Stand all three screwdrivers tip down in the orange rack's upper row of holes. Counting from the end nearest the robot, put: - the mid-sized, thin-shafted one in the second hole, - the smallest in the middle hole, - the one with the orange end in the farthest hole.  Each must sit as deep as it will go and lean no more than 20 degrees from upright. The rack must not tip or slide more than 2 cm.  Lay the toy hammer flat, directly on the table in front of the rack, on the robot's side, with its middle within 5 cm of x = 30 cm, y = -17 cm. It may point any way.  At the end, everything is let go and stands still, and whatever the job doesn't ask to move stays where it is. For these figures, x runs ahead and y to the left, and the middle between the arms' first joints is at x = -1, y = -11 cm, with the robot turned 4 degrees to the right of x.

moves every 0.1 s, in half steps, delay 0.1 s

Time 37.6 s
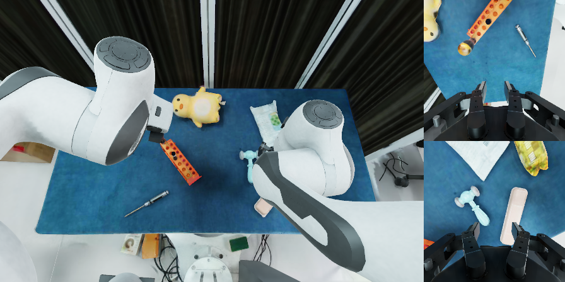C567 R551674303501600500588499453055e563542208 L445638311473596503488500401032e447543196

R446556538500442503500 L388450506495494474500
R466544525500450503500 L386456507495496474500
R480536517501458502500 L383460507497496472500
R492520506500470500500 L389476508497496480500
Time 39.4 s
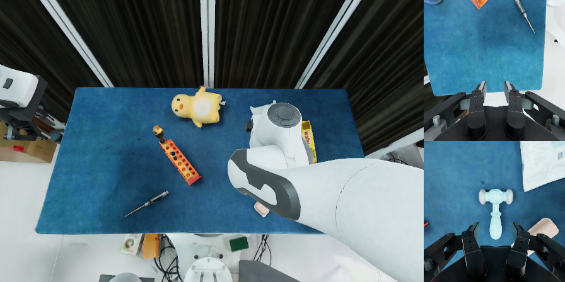C567 R540688310500600500600500504055e555547227 L397633314500600499494499400032e437541205

R501562502
R501564502
R500556503
R499536506
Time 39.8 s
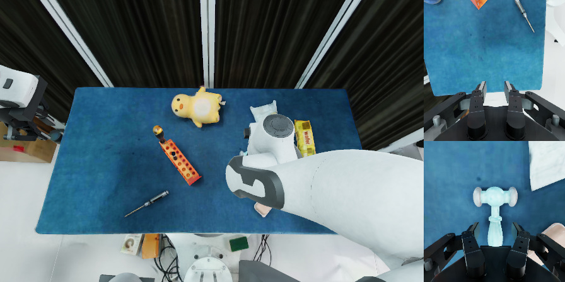C567 R540700309500600500600500504055e553551235 L397633314500600499494499400032e437541205

R501526504
R501512504500500500460
R500506503500500500460
R500500503500500500460
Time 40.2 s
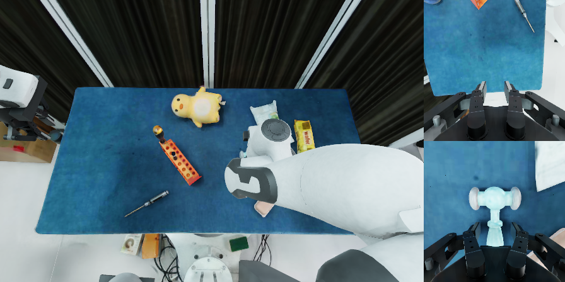C567 R541705310500600500600500504048e552553240 L397634314500600499494499400032e437541205

R498500501500500500460
R500500500500500500466
R500500500500500500474
R500486500500500500476
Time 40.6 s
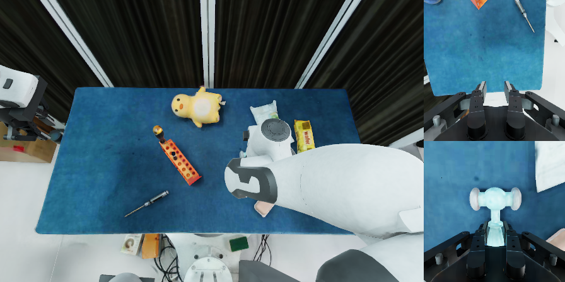C567 R541705310500600500600500504024e552553239 L397633314500600499494499400032e437541205

R500470500500500500476
R496464495500490500476
R496472491500480500490
R487484480500476500490
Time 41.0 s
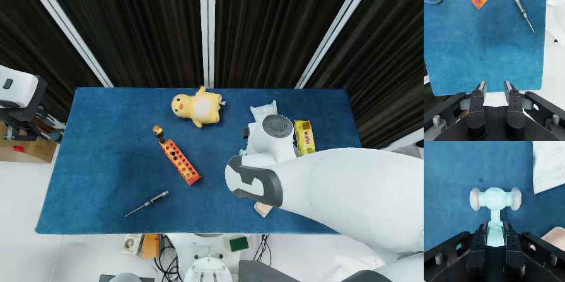C567 R540699310500600500600500509024e553551235 L397634314500600499494499400032e437541205

R480484473500476500490
R480484473499482498490
R485488476499488498490
R494496489
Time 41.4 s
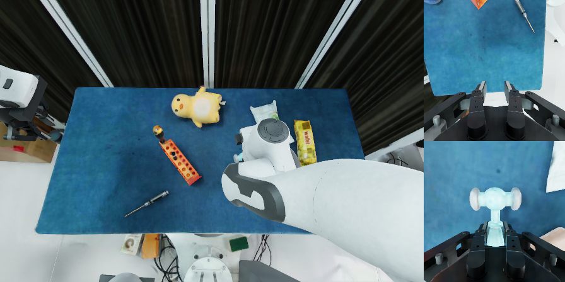C567 R536697305500600500597500524024e553548231 L397634314500600499494499400032e437541205

hold
hold
hold
R492500489500492500490
R479500475500484500490
